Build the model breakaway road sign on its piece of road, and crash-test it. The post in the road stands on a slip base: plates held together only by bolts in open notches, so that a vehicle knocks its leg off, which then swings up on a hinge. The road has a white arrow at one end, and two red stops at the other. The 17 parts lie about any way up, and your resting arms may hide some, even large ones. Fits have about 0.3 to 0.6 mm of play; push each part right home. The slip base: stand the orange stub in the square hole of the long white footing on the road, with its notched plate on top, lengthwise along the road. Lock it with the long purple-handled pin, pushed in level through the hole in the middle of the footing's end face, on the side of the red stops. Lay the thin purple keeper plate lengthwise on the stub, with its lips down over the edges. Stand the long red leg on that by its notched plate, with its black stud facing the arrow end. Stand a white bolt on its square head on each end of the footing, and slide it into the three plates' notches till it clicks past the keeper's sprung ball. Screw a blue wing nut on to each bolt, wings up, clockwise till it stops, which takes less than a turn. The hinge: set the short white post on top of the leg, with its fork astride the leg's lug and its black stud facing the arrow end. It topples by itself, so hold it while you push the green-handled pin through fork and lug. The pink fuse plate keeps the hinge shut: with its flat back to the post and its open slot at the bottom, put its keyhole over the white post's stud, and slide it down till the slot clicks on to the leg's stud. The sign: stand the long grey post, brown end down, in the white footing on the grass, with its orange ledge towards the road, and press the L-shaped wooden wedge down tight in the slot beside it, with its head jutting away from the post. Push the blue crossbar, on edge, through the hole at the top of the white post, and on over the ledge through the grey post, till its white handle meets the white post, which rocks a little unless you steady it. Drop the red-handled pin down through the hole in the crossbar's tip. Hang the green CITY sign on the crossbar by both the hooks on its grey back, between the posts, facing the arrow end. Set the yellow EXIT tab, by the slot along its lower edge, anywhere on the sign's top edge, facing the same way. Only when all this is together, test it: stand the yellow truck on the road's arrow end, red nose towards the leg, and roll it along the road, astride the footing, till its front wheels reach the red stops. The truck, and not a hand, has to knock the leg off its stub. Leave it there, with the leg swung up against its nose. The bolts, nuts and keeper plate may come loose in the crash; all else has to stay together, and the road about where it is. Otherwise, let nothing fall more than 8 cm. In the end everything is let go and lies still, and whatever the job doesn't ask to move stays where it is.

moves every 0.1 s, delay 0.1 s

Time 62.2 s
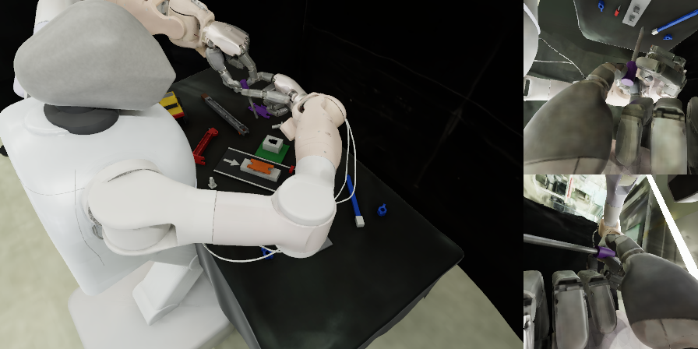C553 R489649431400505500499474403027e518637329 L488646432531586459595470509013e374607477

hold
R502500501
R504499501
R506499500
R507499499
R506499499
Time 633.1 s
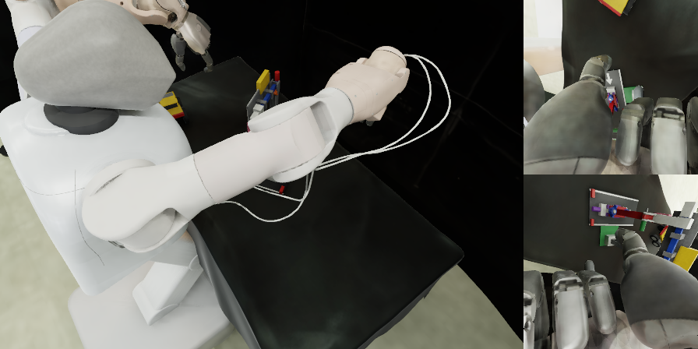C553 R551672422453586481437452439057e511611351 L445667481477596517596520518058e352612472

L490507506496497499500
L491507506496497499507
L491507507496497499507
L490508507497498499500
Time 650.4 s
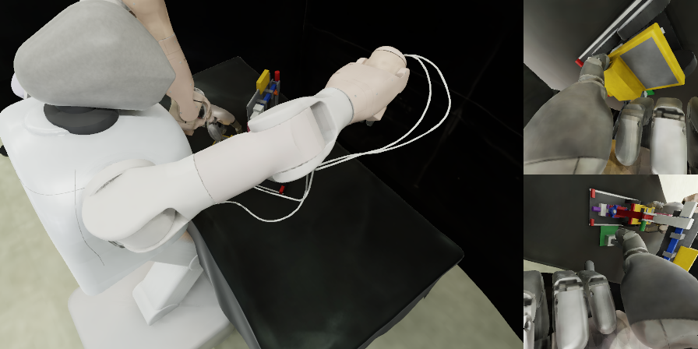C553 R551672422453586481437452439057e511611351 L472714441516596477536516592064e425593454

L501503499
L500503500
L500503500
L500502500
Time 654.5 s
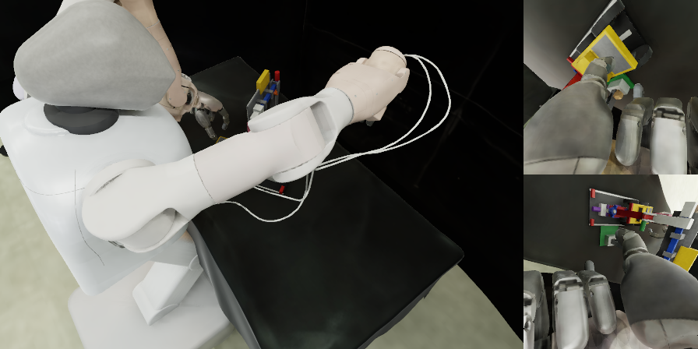C553 R551672422453586481437452439057e511611351 L462711453516596477537516592046e416588457

L494510507
L495508506
L496509505
L496511504
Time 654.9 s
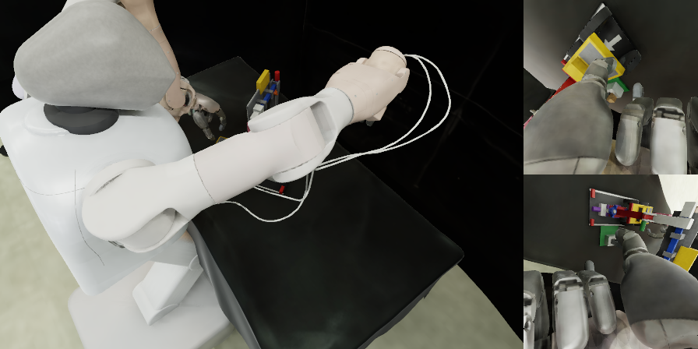C553 R551672422453586481437452439057e511611351 L459715455516596477537516592044e417591460

L496511503
L497510503e497511509
L497510503e496511509
L501506501
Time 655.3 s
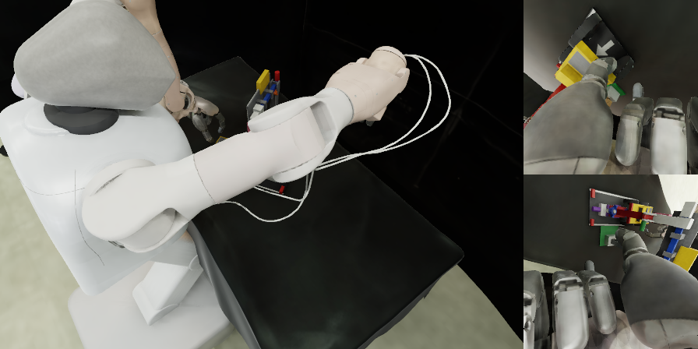C553 R551672422453586481437452439057e511611351 L458719457516596477537516592044e417595462

L504501499
L505500498
L505500498
L505500498
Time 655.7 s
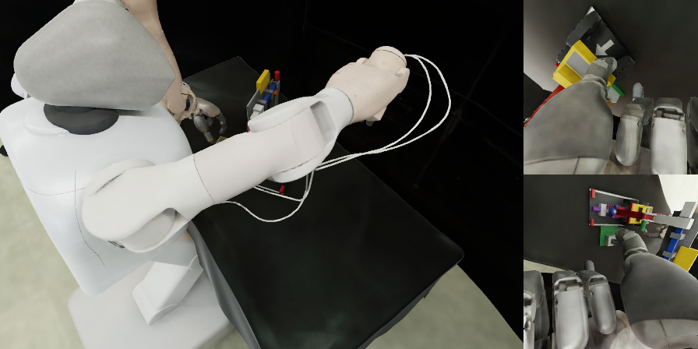C553 R551672422453586481437452439057e511611351 L459720457516596477537516592044e417597463

L505500498
L507500497
L510500496e500504502
L512500495e500504502
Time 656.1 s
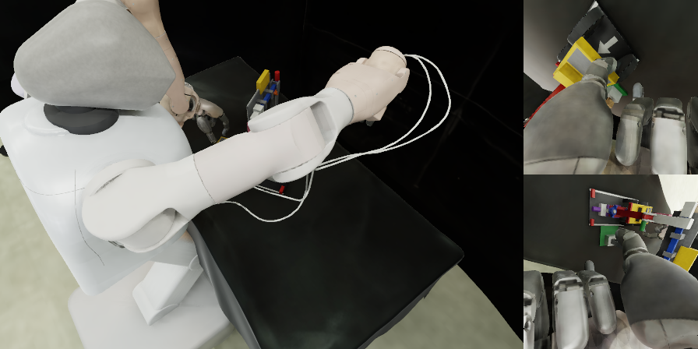C553 R551672422453586481437452439057e511611351 L462720455516596477537516592044e419597462

L511500496
L511500495
L511500495
L512500495
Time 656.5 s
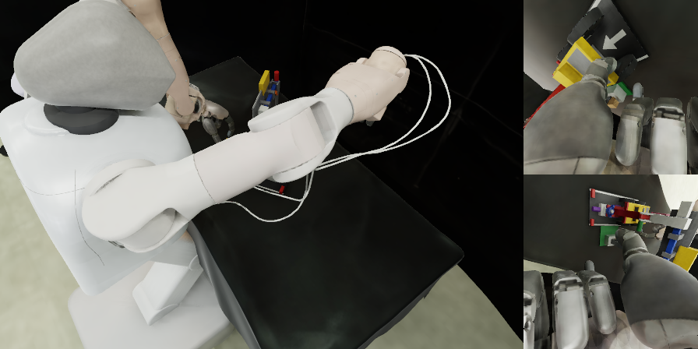C553 R551672422453586481437452439057e511611351 L467720454516596477537516592044e420598462

L512500496
L511500496
L511500495
L511500495
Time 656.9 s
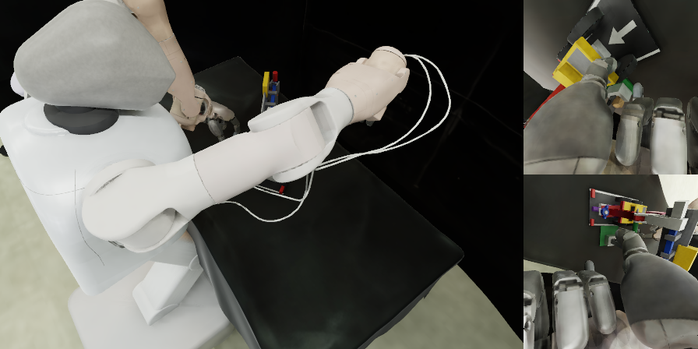C553 R551672422453586481437452439057e511611351 L472720452516596477537516592044e422599461

L511500495
L512500495
L512500495
L511500495e510499490
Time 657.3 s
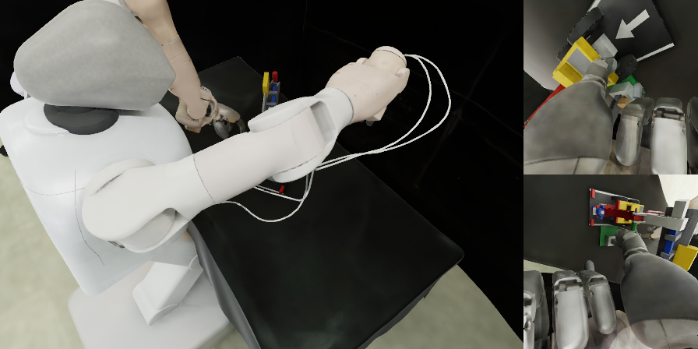C553 R551672422453586481437452439057e511611351 L476720450516596477537516592044e425600459

L511500495e511499490
L512500495
L511500495
L507499497
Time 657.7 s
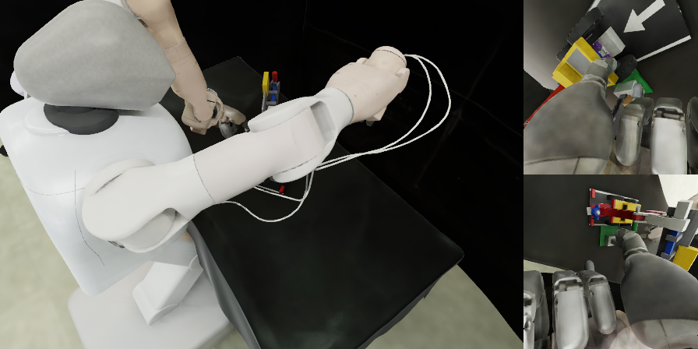C553 R551672422453586481437452439057e511611351 L481720448516596477537516592044e428600456

L507499497
L508500497
L507500497
L506500497
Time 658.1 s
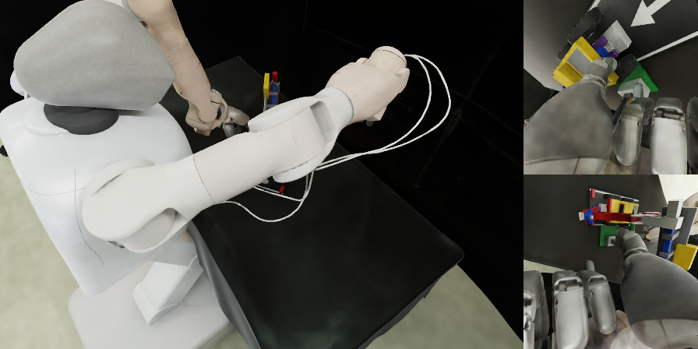C553 R551672422453586481437452439057e511611351 L484720447516596477537516592044e429601455

L506500497
L506500498
L505500498
L503500498
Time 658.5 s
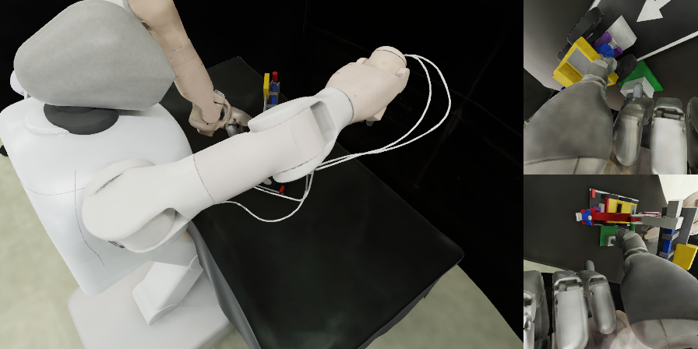C553 R551672422453586481437452439057e511611351 L486720446516596477537516592044e431601454

L503500498
L504500499
L504500499
L504500498e505499494
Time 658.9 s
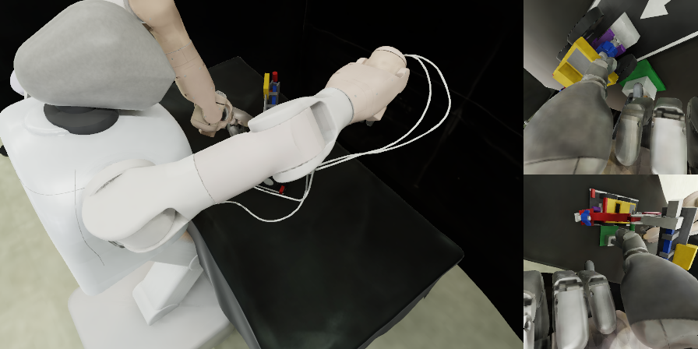C553 R551672422453586481437452439057e511611351 L488720446516596477537516592044e431601453

L504500498e505499494
L504500498
L503500499
L502500499
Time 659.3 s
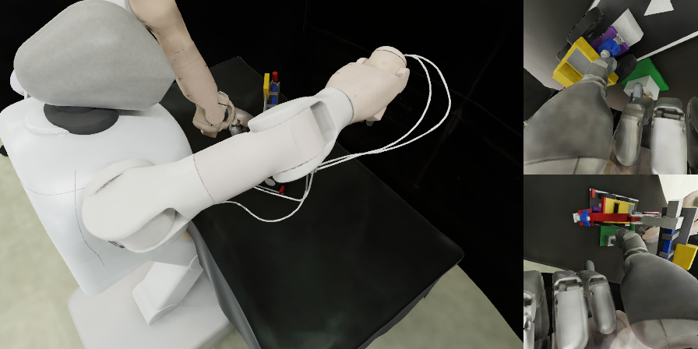C553 R551672422453586481437452439057e511611351 L489720445516596477537516592044e433601452

L503500499
L503500498
L503500498
L503500498
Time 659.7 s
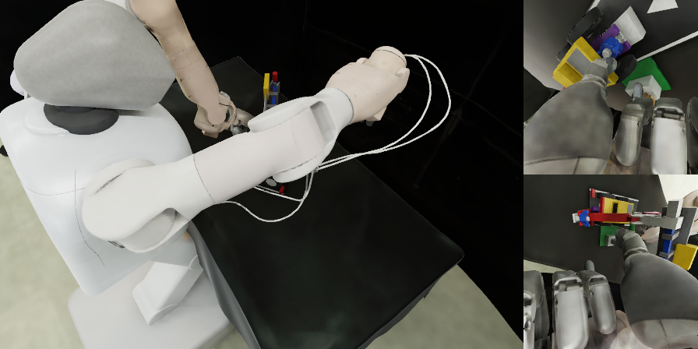C553 R551672422453586481437452439057e511611351 L490720445516596477537516592044e433602452

L503500499
L502500499
hold
hold
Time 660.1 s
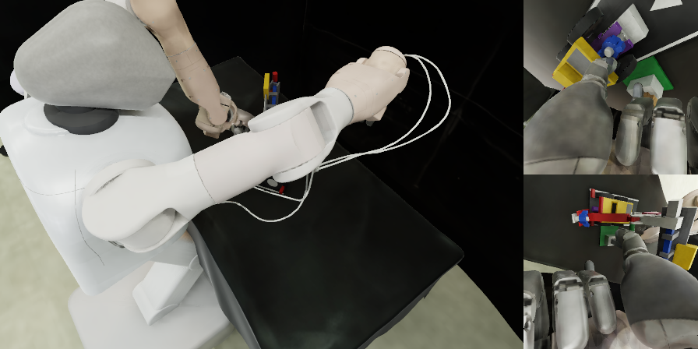C553 R551672422453586481437452439057e511611351 L491720444516596477537516592044e433602451

hold
L502500499
L503500499
hold
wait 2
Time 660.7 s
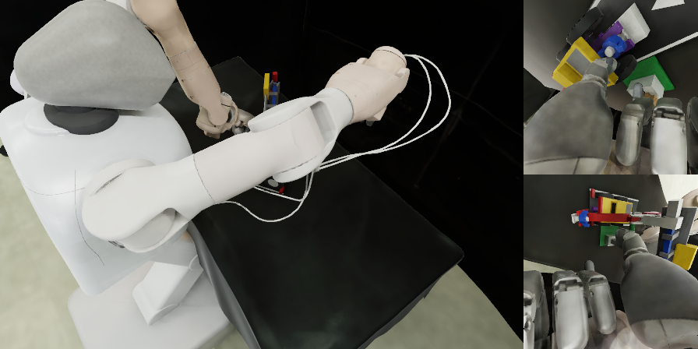C553 R551672422453586481437452439057e511611351 L491720444516596477537516592044e434602451

hold
L500499500
L498499501
L495499502
L493500503
L492500504
L492499504
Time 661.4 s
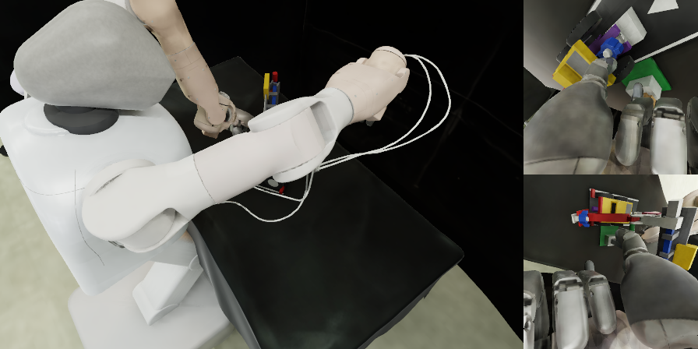C553 R551672422453586481437452439057e511611351 L489720445516596477537516592044e433601452

L492498503
L493498503
L494499503
L497500502
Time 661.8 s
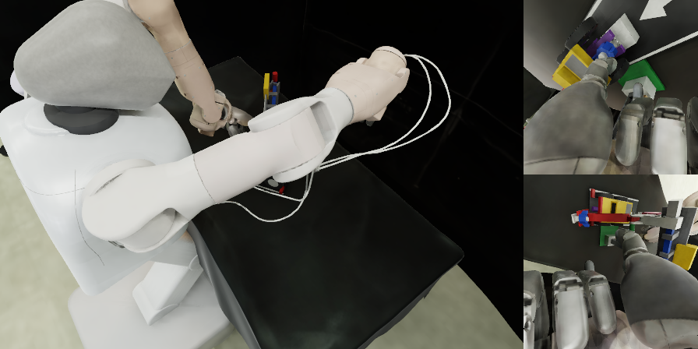C553 R551672422453586481437452439057e511611351 L486719446516596477537516592044e431600453

L497499502
L496498502
L496498502
L496498502
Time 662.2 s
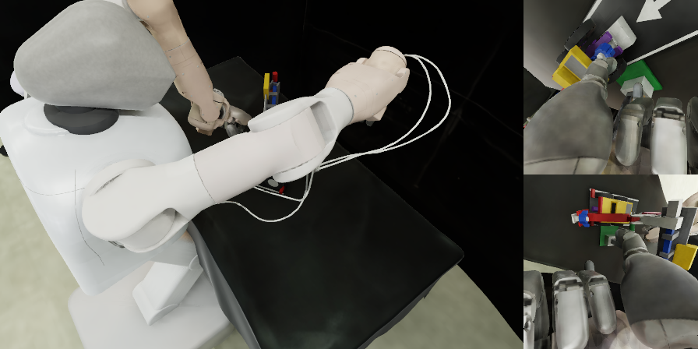C553 R551672422453586481437452439057e511611351 L485719446516596477537516592044e430599453

L496499502
L496499502
L496498502
L496498502
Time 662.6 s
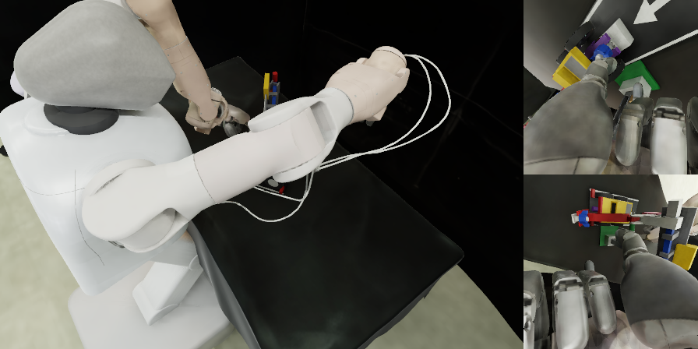C553 R551672422453586481437452439057e511611351 L484718447516596477537516592044e429599454

L496499501
L497499501
L497498502
L496498502
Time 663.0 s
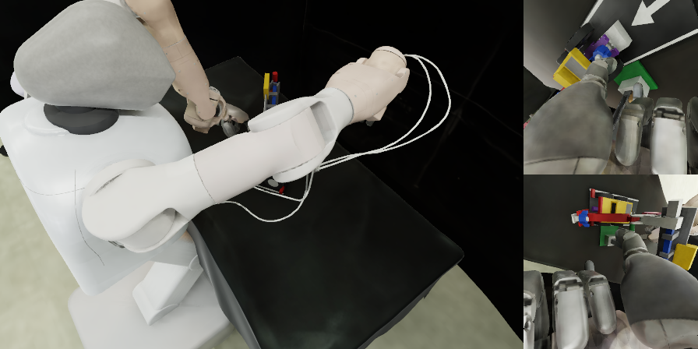C553 R551672422453586481437452439057e511611351 L483718447516596477537516592044e429598454

L496499502
L497499501
hold
hold
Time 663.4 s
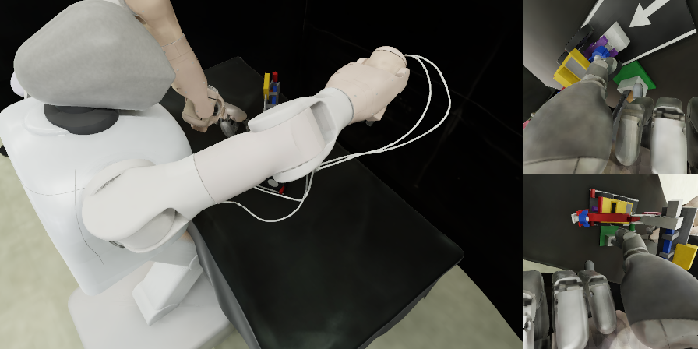C553 R551672422453586481437452439057e511611351 L481717448516596477537516592044e428597454

hold
hold
hold
hold
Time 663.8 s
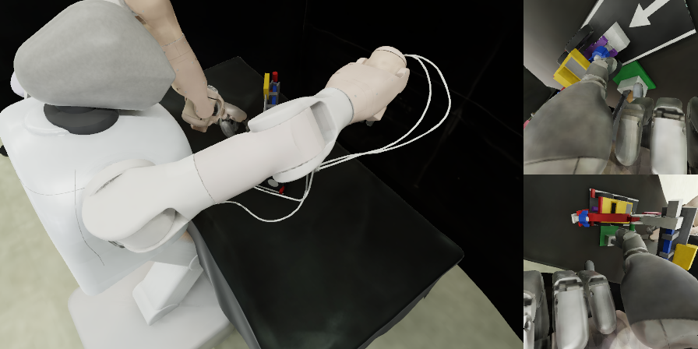C553 R551672422453586481437452439057e511611351 L481717448516596477537516592044e428597454

hold
hold
hold
hold
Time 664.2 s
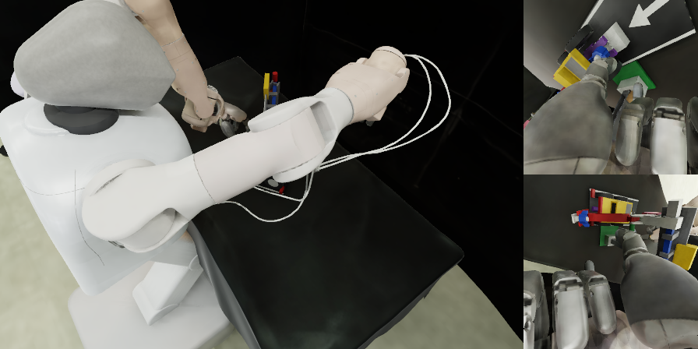C553 R551672422453586481437452439057e511611351 L481717448516596477537516592044e428597454

hold
hold
hold
hold
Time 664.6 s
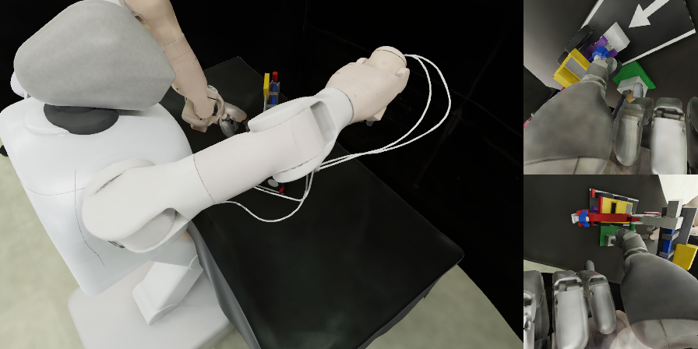C553 R551672422453586481437452439057e511611351 L481717448516596477537516592044e428597454

done
